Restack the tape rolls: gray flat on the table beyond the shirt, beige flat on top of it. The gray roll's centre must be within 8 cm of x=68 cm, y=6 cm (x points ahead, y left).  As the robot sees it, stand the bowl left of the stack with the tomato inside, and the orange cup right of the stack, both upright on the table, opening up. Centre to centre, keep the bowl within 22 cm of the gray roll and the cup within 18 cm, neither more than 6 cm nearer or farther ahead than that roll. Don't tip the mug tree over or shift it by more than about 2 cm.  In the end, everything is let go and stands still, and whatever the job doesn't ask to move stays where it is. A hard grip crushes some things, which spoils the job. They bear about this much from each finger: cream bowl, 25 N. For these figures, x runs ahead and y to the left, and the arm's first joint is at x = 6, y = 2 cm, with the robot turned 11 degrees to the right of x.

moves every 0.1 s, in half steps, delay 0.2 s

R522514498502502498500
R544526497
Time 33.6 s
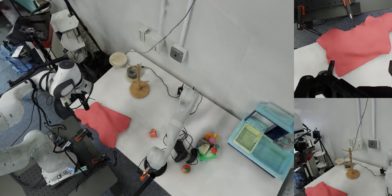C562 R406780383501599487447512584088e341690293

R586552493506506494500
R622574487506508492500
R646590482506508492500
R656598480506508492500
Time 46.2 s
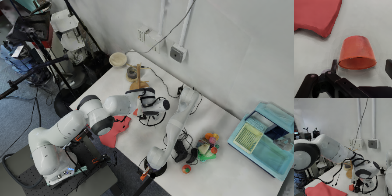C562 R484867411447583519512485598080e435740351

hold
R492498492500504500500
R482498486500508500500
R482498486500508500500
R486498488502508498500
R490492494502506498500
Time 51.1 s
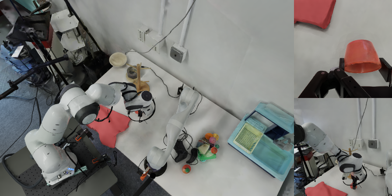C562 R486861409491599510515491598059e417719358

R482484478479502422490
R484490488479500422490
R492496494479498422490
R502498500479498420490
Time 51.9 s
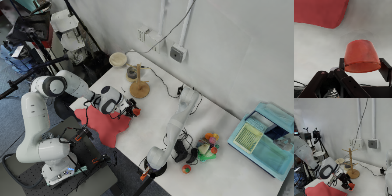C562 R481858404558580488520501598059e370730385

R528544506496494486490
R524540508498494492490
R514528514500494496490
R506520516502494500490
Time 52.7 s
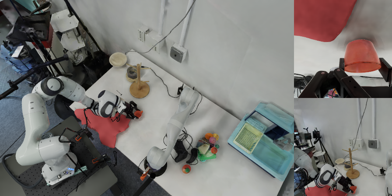C562 R485865403571569485519502598059e359750391

R498512510
R498512508
R496512506
R496512504
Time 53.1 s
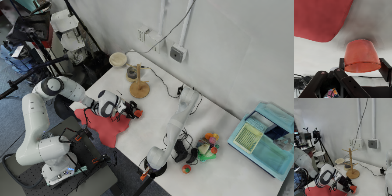C562 R485865404571569486518501598059e359751391

R496512504
R496512504
R494512502498496504529
R494512502498496504529
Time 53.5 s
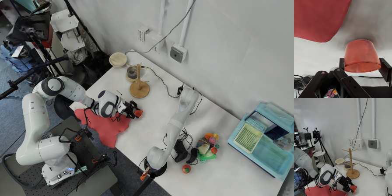C562 R485865404571569487518500598059e359751391

R494512502498498504529
R496506502498498502522
R502494500498498500513
R504490498500498500505
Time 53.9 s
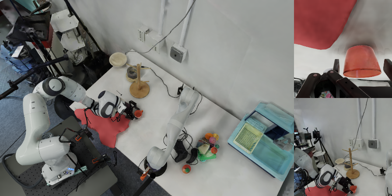C562 R484868405570570487517501599080e360751392

R504492498
R504492498
R500492498
R498494500
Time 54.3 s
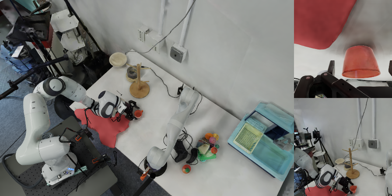C562 R485868405570570488516501599088e361751392

R496494500
R496494500
R496494498
R488474498
R478454498
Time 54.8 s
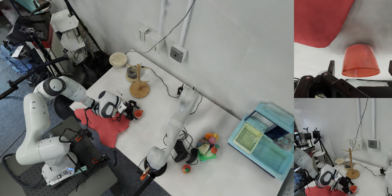C562 R485867405570570488516501599088e361750392

R458426509
R438406519
R411428553496492506491
R395456581496486510491
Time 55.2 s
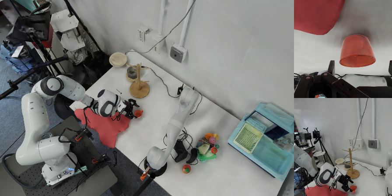C562 R484861407571570489515500599088e358746390

R387486605494478512493
R391502617494476512500
R396508627494474510494
R400512635494474510494
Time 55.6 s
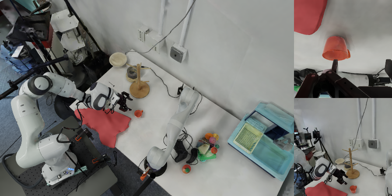C562 R470854419569572495507500600079e348738386

R404514641494472508488
R408514645494470508494
R420510653494468508495
R432506657494466506500
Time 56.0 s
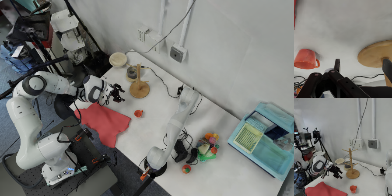C562 R455854439565575504493501600070e343737384

R458498664494468506494
R482494668494468504494
R516488668496470504489
R540484666496470502494
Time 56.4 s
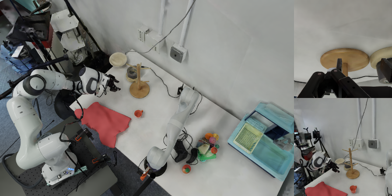C562 R444852462562577515475501597064e344738385

R562482659496472502489
R574482653494474500494
R578490643494478500495
R578500637494480498500
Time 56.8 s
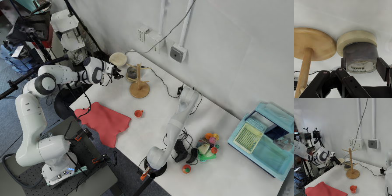C562 R450845486557578525461499592052e357739388

R559528611494482498500
R539556588494484498500
R513572556494488498500
R494574534492492498500
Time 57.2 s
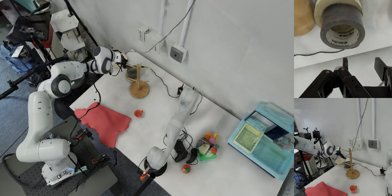C562 R464836503554578531453498588049e373744390

R482570520492494498500
R478562512492496498500
R478556506492498498500
R480554500492500500500
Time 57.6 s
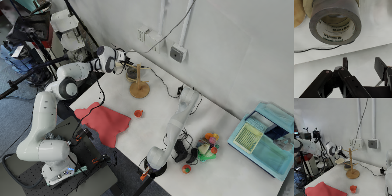C562 R467838508554577533450498586049e379751391

R484548500494500500500
R490534500
R498518500
hold
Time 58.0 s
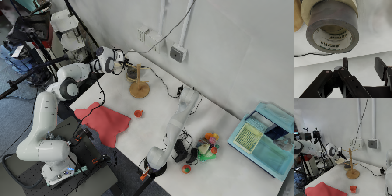C562 R464843509553578531448501586049e379754392

R502494500
R500492498
R498494498
R498496496
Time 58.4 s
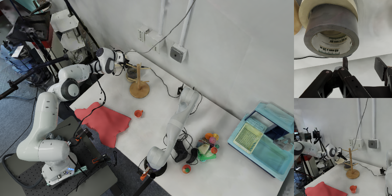C562 R464845509554578531449501586049e380756392

R498498496
R498498496
R498498496
R498498496
R498498496
R498498496
R498498496
R498500496
R498500496
R496502496
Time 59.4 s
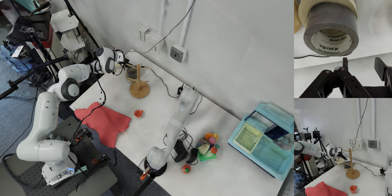C562 R464845509554578531449501586049e380756392

R496502496
R496500498
hold
hold
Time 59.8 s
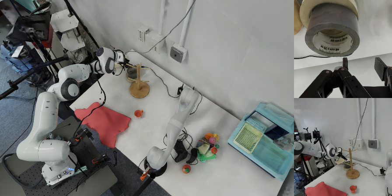C562 R464845509554578531449501586049e380755392

hold
hold
hold
hold
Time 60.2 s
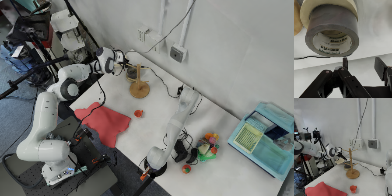C562 R464845509554579531449501586049e379755392

R504520498
R506540496
R508562496
R512576498
R514576504
R514570510
R514546518506500498500
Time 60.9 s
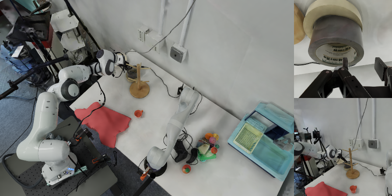C562 R463852506553580529449503586049e379757392

R512526522506500498500
R512512524506500498500
R512506522506500498500
R512508520506500498500
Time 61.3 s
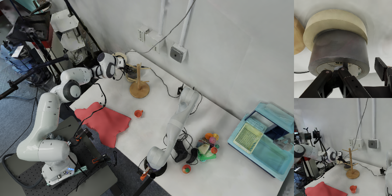C562 R464858505553580528449503586049e380761392

R512510516
R510508516
R504502518
R498494520
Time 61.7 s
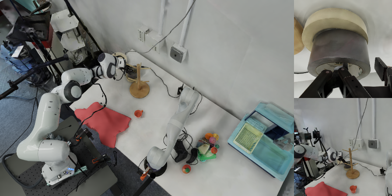C562 R465859505554579529450503587049e381763392

R496490518
R496490510
R500492504
R502496498
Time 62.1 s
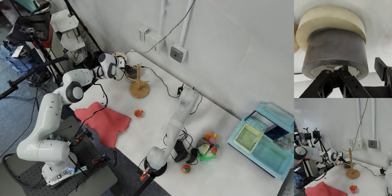C562 R465860508554579531449501586049e383765392

R502498494
R502500494
R502500494
R500500494
R500500496
R500502496
R498502496
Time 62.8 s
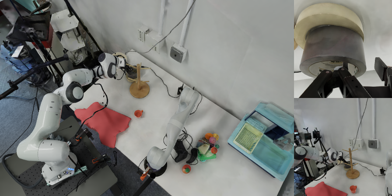C562 R465859508554578531449501586049e383766392

R498500496
hold
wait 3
R496498500500500500460
R498498500500500500460
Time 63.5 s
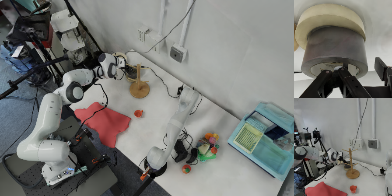C562 R466859508554578531449501586049e383766392

R498498498500500500460
R500498498500500500464
R500498498500500500473
R498500498500500502482
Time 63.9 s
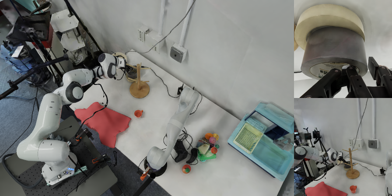C562 R465859508554578531449501586023e382765392

R498500498498500502482
R498500500500500502482
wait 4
R494476498
R492454494
R466448468498506500490
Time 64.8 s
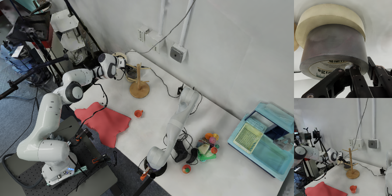C562 R465859507554578531449501586019e382764392

R441452441498510502490
R413470401496518500490
R398486369498524500490
R408494339498530500490
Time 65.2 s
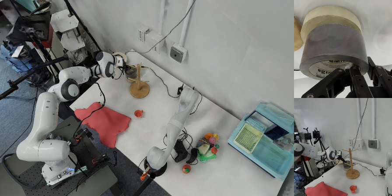C562 R461854505554579529451500587019e376757392

R424496321500534500490
R462492310502536500490
R492486306504536498490
R530482312506536498490
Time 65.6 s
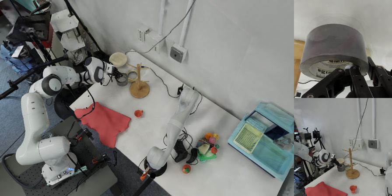C562 R445857484557580520463503593019e358745390

R554478323508534496490
R576478345508532496490
R588478365510528494490
R573494411510522496490
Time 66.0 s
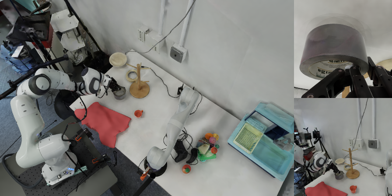C562 R446859455559580509479505598019e348737386

R557514453510514496490
R540520494512508498490
R532522520512504496490
R532510530512504496490
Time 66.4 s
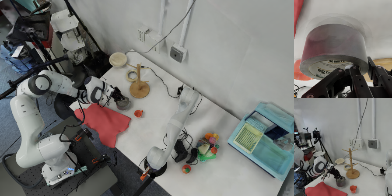C562 R453862436561580502488506599019e349736385

R534500534510502494490
R534496536510502494490
R534496536510502494490
R534496536510502494490
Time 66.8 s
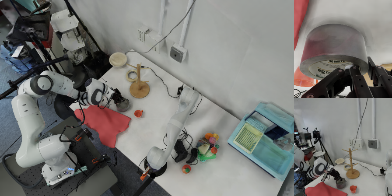C562 R453865435560580502489505599019e350737386

R532496536510502494490
R530496534508502496490
R524496528506500496490
R514496520
R506496510
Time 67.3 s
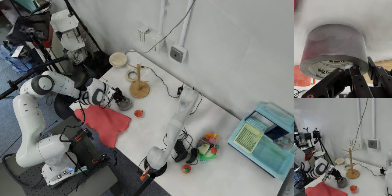C562 R456865437561579504490502600019e351739387

R498496502
R494496498
R494496498
R494496498
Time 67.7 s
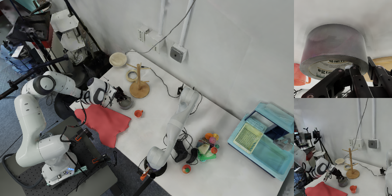C562 R458865440562578505490501600019e352741388

R494496498
R494496498
R494496498
R494496498
R494496498
R496496496
R496496496
R498496494
R498496494
R498496494
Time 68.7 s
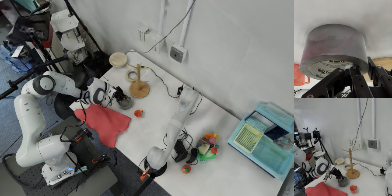C562 R457865440562578506490501599019e351741388

R500496496
R500496498
R502496500
hold
hold
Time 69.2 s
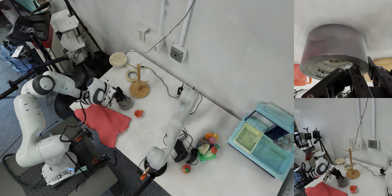C562 R457865439562578505490501600019e351740388

hold
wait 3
R500500500498500500528
R500500500498500500528
R500500500498500500528
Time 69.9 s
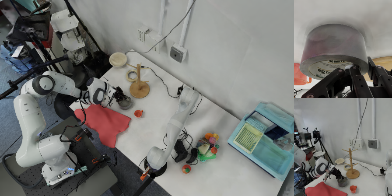C562 R457864439562578506490501600019e351740387

R498502500498500500519
R498504500500500502510
R496504500
R498504500
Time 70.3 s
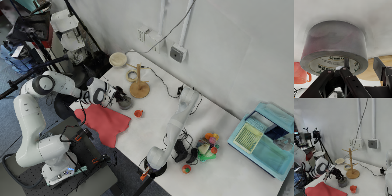C562 R457864439562578506490501599046e351740387

R498504500
R498504500
R498504500
R498504500
R498504500
hold
R500478500
R502452500
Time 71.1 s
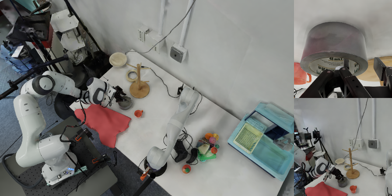C562 R457864439562578505490501599046e351739387

R496426512
R490406522498498500500
R465430560498488500507
R441462593498482500507
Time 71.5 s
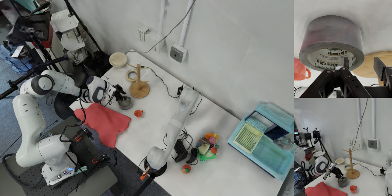C562 R457859441561579506490500599046e351736386

R431496625498476500506
R432516649498472498500
R452526665498468496500
R474532678498466494500
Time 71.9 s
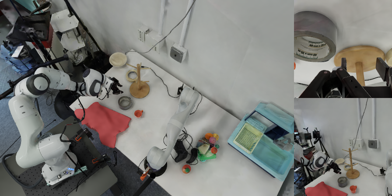C562 R449852454558580511482500598053e350732384

R518534680498466492500
R550534681498466492500
R590530669498468490500
R614528657498470490500
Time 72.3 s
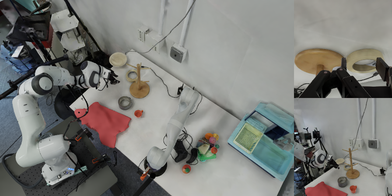C562 R442852478555581521466499594053e354737387

R614544629498474492500
R601562605498478494500
R561594573498484494500
R525622550498488496500
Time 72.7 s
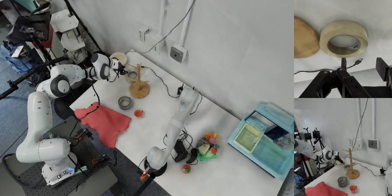C562 R458850497554579528454500589053e371747391

R494630534498492496500
R478628524498494496500
R476602518
R478576512
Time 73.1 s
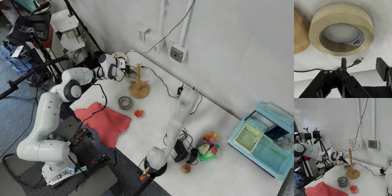C562 R467858503554579530450500587053e382759392

R484556508
R486546504
R486544500
R484548498
